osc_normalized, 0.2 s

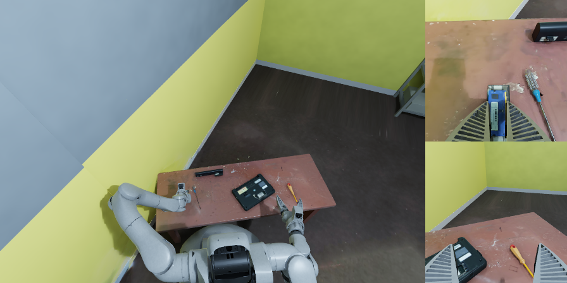R 332 -416 218, 89 -24 -40, -27 -96 -1, 119. L 508 211 23, 51 0 -86, 0 -100 0, 23. Camera -111 44 1382, 62 -4 -78, -10 -100 -2

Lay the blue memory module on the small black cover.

[0.000, 0.000, 0.000, 0.000, 0.000, 0.000, -0.98, 0.005, -0.005, -0.004, -0.002, -0.003, -0.004, 0.64]
